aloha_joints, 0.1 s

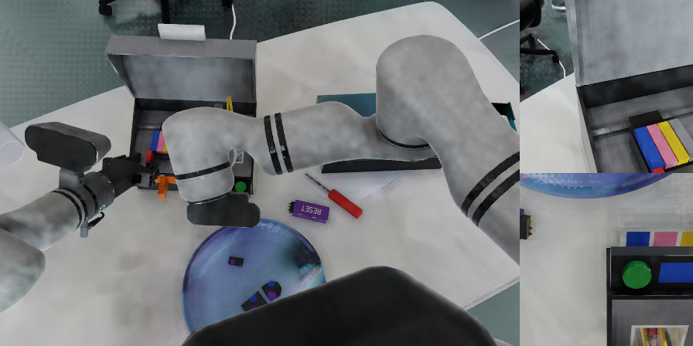R joints 86 107 -145 -67 46 85 -75, 450 -59 107, 51 -21 -83, 37 93 0, 17. L joints -32 -87 123 94 134 43 -194, 460 100 106, 57 -44 -70, -61 -79 0, 28. Camera 101 10 725, 40 -14 -91, -34 -94 0
[-0.556, -1.526, 2.140, 1.646, 2.342, 0.750, -3.391, 0.44, 1.501, 1.863, -2.530, -1.176, 0.811, 1.483, -1.317, 0.27]

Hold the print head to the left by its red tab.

[-0.556, -1.526, 2.140, 1.646, 2.342, 0.750, -3.391, 0.44, 1.494, 1.873, -2.537, -1.166, 0.804, 1.472, -1.314, 0.04]
